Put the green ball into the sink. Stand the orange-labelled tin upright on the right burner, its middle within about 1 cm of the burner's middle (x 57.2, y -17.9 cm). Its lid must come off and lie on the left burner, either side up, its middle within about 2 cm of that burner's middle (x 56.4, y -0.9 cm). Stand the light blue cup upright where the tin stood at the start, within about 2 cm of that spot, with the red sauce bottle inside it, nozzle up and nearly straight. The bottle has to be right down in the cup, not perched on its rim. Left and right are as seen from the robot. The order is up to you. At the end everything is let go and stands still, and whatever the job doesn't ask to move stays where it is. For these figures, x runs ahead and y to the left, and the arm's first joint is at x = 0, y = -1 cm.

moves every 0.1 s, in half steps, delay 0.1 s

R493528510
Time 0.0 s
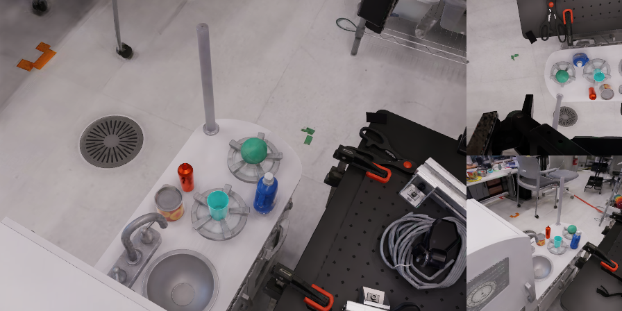C556 R547608377506598519440519422088e636532289

R486556517498498501500
R485556520
R482570528
R478574534496498502500
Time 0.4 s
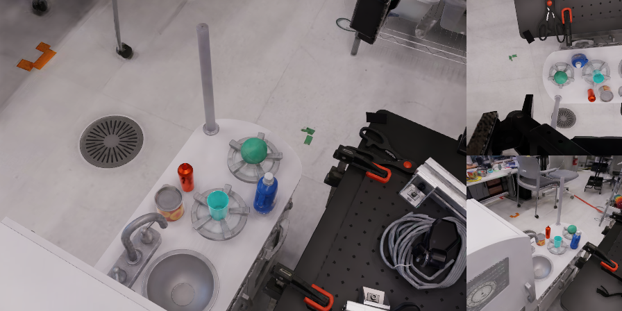C556 R545614378506598518441518422088e633531291

R476584539
R480570535
R481574537498498501500
R480576539
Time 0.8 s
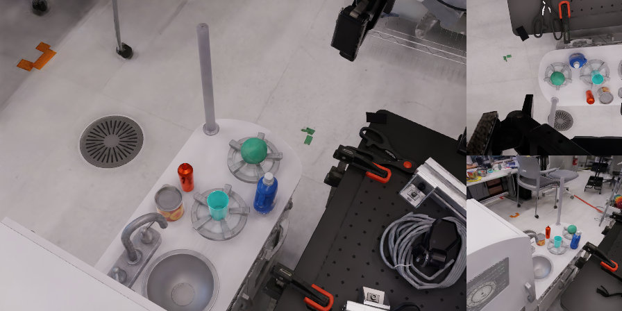C556 R542625381506599515441516421088e627529296

R479584542498496501500
R484572538
R484574538
R481578541500494500500
